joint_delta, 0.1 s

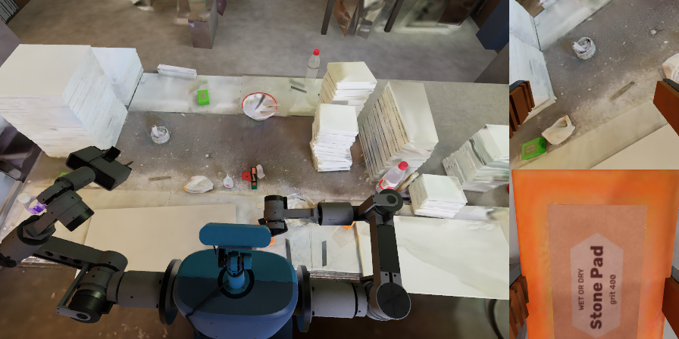R joints 18 86 -97 82 85 73, 257 -76 20, 24 9 -97, 36 -93 0, 55. L joints -78 23 -116 -102 101 -18, 370 403 371, 77 0 -64, -35 -84 -41, 68. Camera -103 -46 1084, 53 2 -85, 4 -100 1

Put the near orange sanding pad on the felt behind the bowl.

R529499503530498497493
